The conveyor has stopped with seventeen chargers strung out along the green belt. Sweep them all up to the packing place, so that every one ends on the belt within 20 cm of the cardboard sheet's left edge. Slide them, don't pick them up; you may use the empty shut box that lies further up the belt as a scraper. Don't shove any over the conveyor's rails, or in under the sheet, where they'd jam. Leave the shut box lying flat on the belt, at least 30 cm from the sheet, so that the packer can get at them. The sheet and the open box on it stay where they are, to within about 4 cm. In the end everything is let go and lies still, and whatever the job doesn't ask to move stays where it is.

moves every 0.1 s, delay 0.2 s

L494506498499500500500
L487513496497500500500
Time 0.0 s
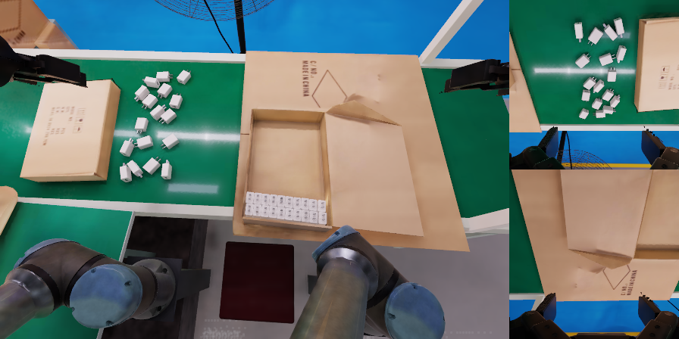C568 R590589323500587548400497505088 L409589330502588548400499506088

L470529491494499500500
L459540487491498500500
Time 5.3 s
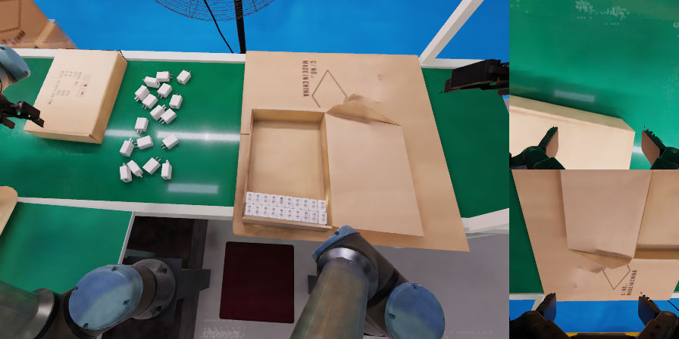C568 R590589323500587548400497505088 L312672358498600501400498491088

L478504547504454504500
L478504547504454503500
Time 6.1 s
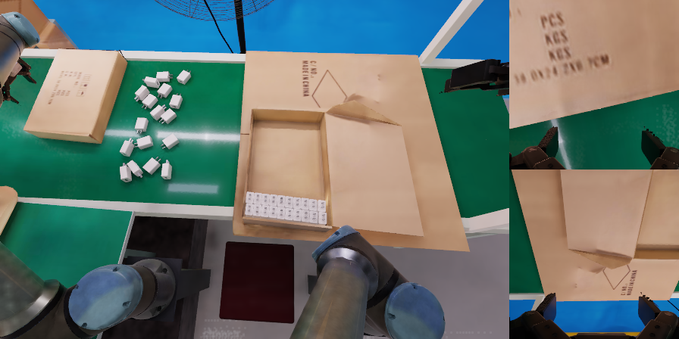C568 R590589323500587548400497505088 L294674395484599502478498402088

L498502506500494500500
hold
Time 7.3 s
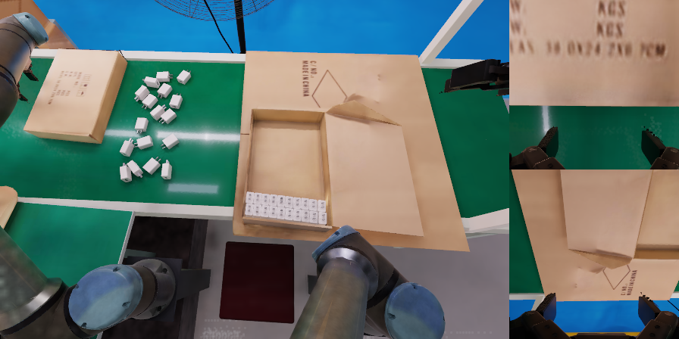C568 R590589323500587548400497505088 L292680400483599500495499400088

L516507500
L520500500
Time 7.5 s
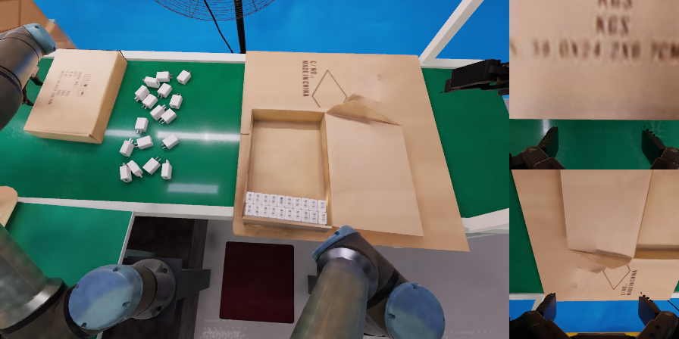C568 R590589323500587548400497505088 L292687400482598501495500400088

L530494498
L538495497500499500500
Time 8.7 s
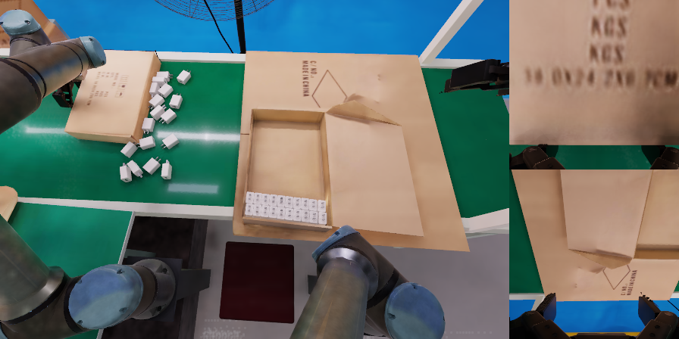C568 R590589323500587548400497505088 L334688396482598500496499400088

L546497499
L547497500
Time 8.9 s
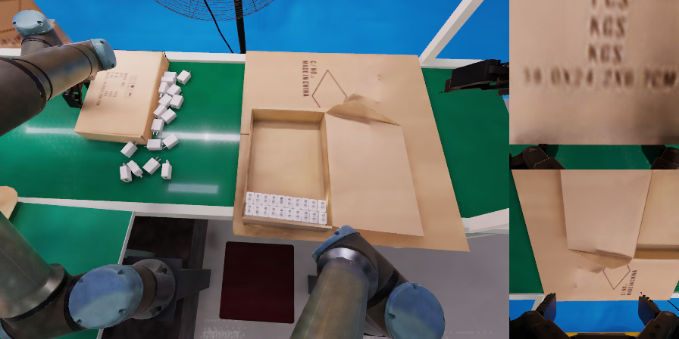C568 R590589323500587548400497505088 L342688396482598500496499400088

L547497499
L547498499
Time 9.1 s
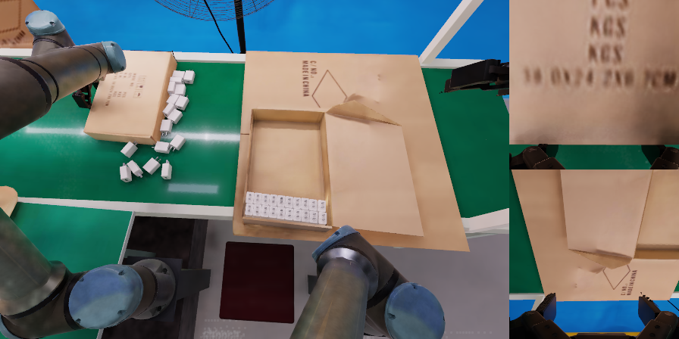C568 R590589323500587548400497505088 L350688395482598500496499400088

L547497499
L547498499
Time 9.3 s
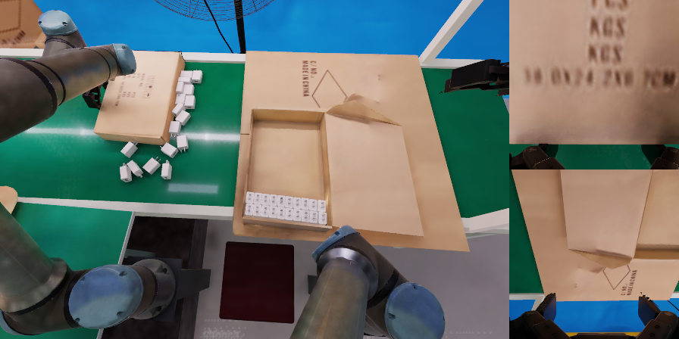C568 R590589323500587548400497505088 L359688395482598500496499400088

L538498499
L530498500
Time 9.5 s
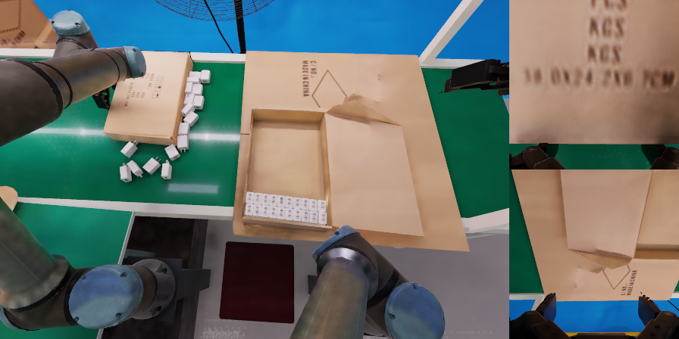C568 R590589323500587548400497505088 L367688394482598500496499400088

L514488501
L505479501
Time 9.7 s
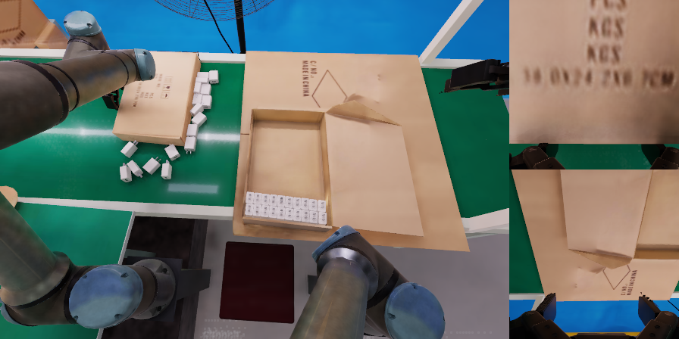C568 R590589323500587548400497505088 L374688394482598500496499400088

L499462501
L499453501
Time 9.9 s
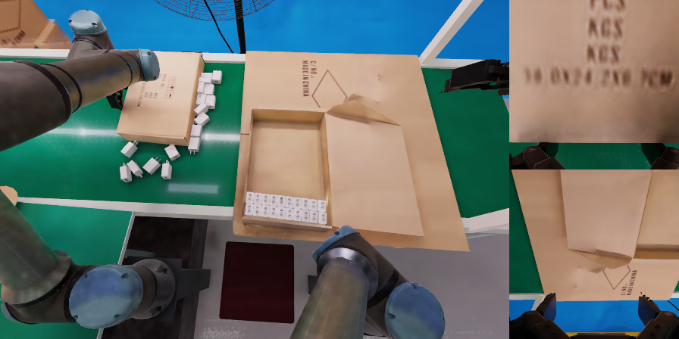C568 R590589323500587548400497505088 L376687394482598500496499400088

L520462502
L539479502
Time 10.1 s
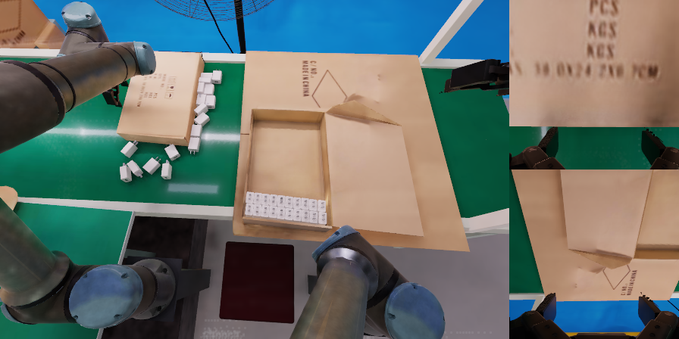C568 R590589323500587548400497505088 L376683394482598499496499400088

L565495503
L574498502
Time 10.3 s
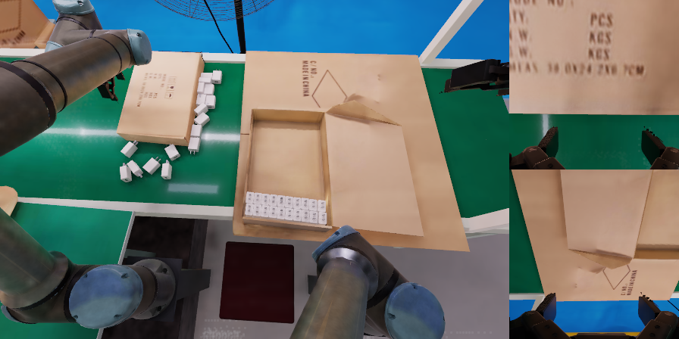C568 R590589323500587548400497505088 L380674394482598500496499400088

L581501502501501500500
L580501502
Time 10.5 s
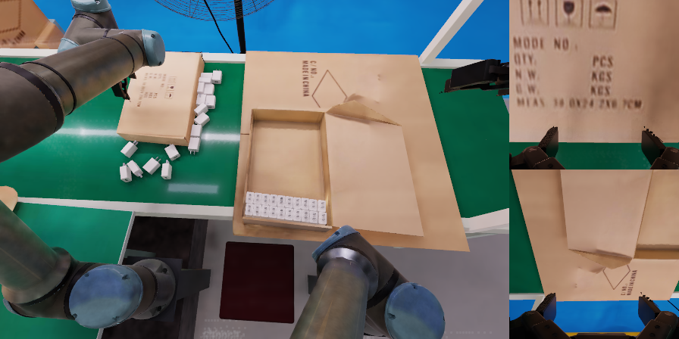C568 R590589323500587548400497505088 L391673394482598500496499400088

L581501502
L581501502500501500500
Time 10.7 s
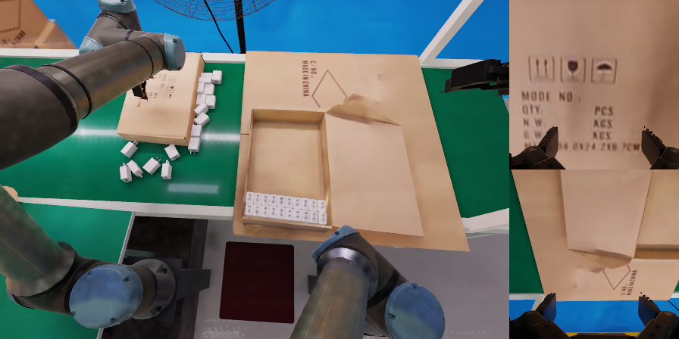C568 R590589323500587548400497505088 L406674394482598500496499400088

L578502502
L573502502
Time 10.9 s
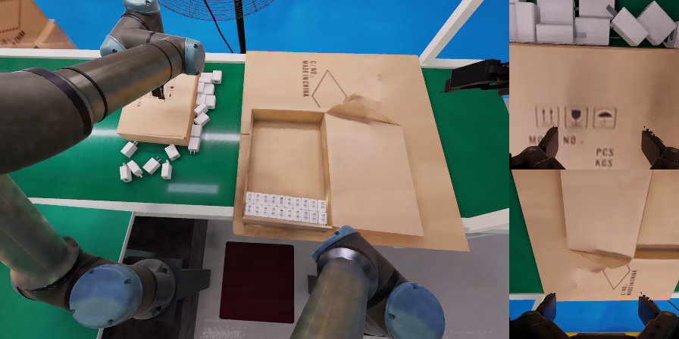C568 R590589323500587548400497505088 L421674395482598501495500400088

L555501502
L538501501
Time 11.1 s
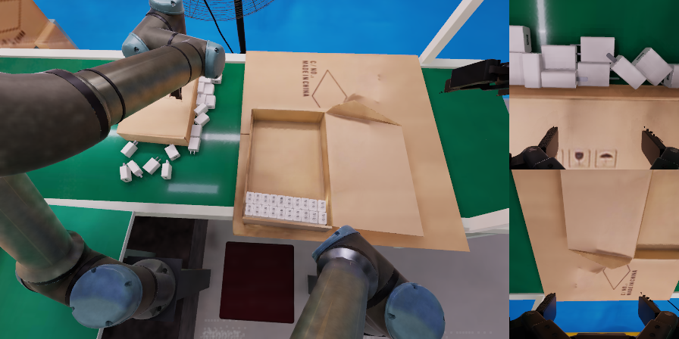C568 R590589323500587548400497505088 L435675395482598500495499400088

L517500501
L508500501
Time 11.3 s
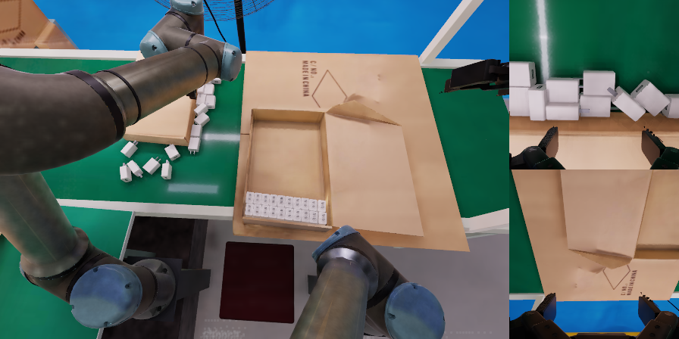C568 R590589323500587548400497505088 L445675395482598500495499400088

hold
hold
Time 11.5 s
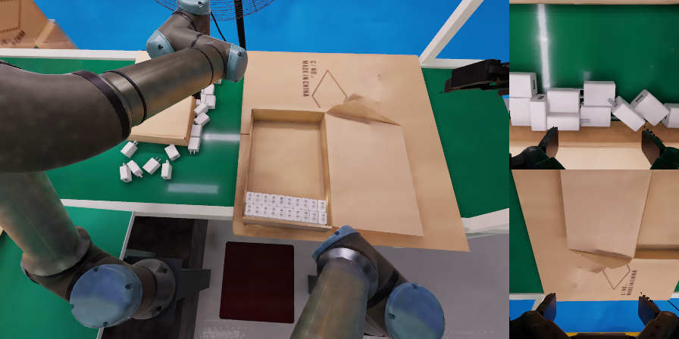C568 R590589323500587548400497505088 L447675395482598500495499400088

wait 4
L500508500
L500517500
L500527499
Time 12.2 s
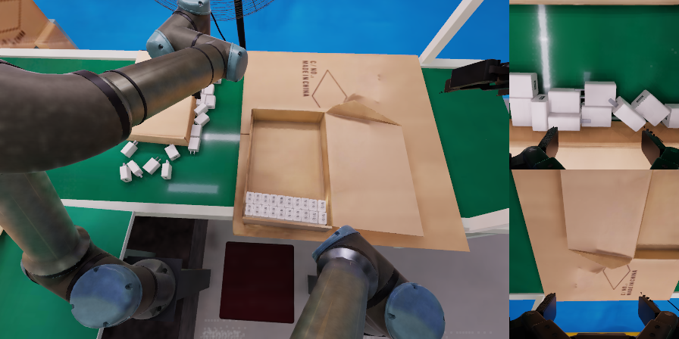C568 R590589323500587548400497505088 L448675395482598501495500400088

L499530499
L492522499
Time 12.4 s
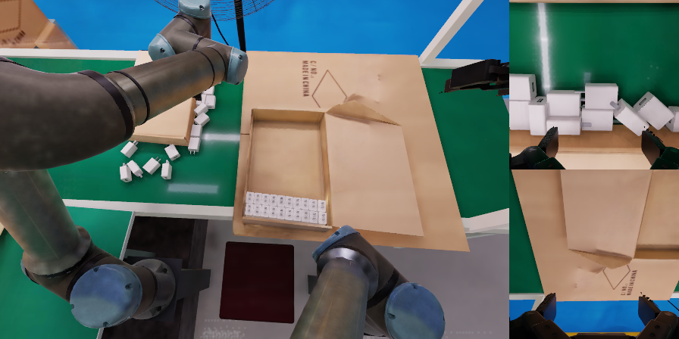C568 R590589323500587548400497505088 L448679395482598501495500400088

L484511500
L473503500500501500500
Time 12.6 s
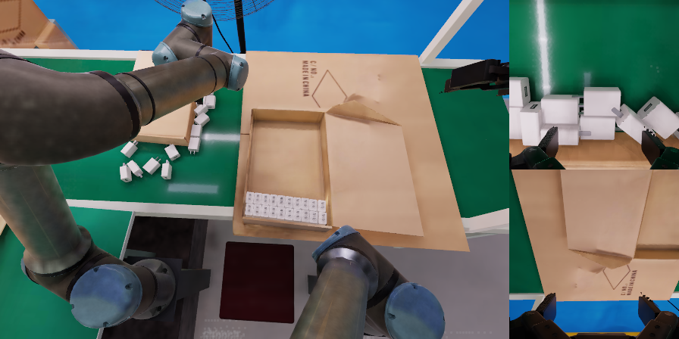C568 R590589323500587548400497505088 L448684395482598501495500400088

L468501500
L460499500
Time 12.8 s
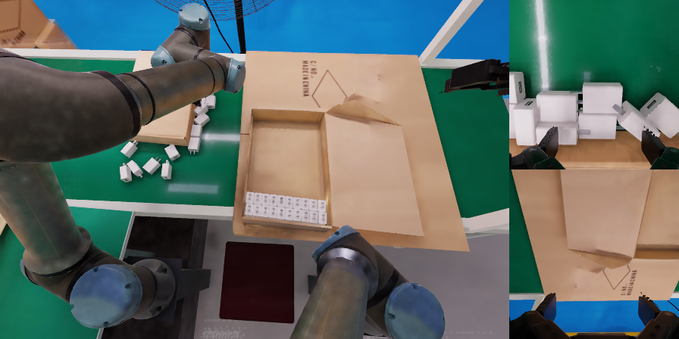C568 R590589323500587548400497505088 L444686395482598500494500400088

L454498500
L450498500
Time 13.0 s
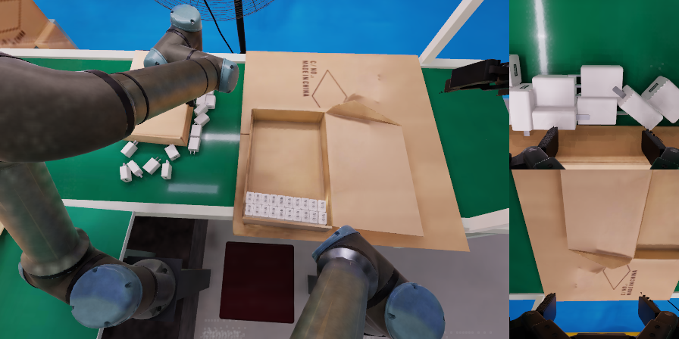C568 R590589323500587548400497505088 L438686395482598501494500400088

L450499500
L450499501
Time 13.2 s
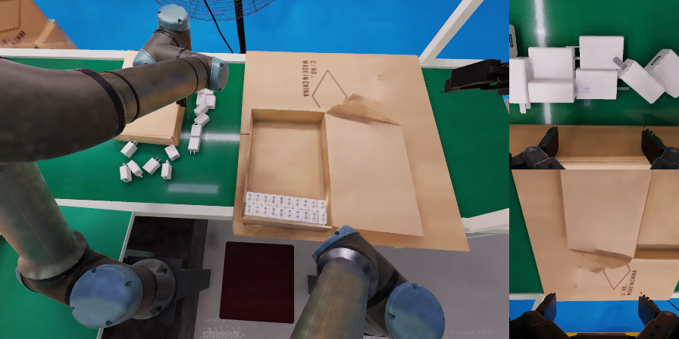C568 R590589323500587548400497505088 L430686395482598501494500400088

L450499501
L450498501
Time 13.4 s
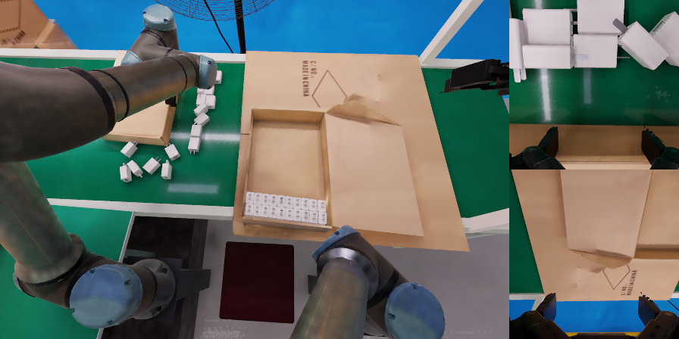C568 R590589323500587548400497505088 L421686396482598501494499400088

L450499500
L450499500
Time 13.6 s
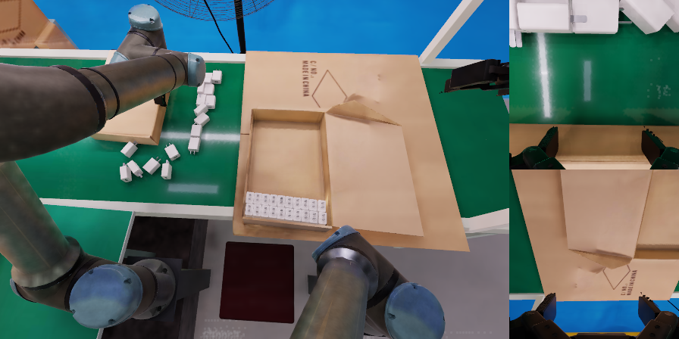C568 R590589323500587548400497505088 L412686396482598501494500400088

L451499501
L451500501
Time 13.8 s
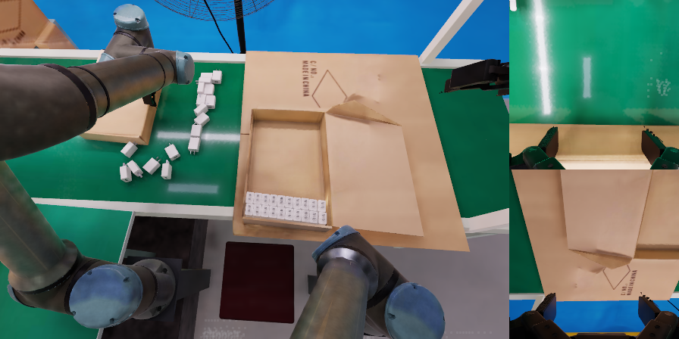C568 R590589323500587548400497505088 L405686396482598501494500400088

L451500501
L460500501
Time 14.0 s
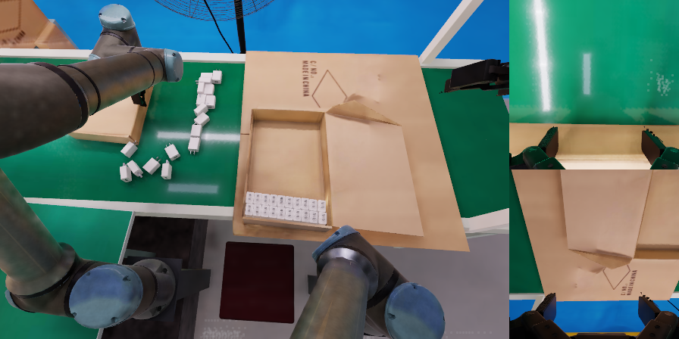C568 R590589323500587548400497505088 L396686396482598501494500400088

L469500501
L486491500
